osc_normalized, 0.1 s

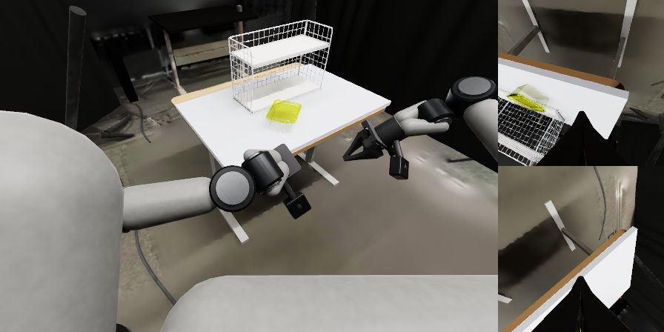R 482 -197 103, 9 62 -78, -18 78 60, 0. L 433 6 98, 61 -4 -79, -41 83 -36, 0. Base. Camera 64 58 500, 70 0 -72, 0 -100 0

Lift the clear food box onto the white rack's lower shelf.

[0.000, 0.000, 0.000, 0.000, 0.000, 0.000, 1.00, 0.000, 0.000, 0.000, 0.000, 0.000, 0.000, 1.00, 0.019, -0.022, 0.011]
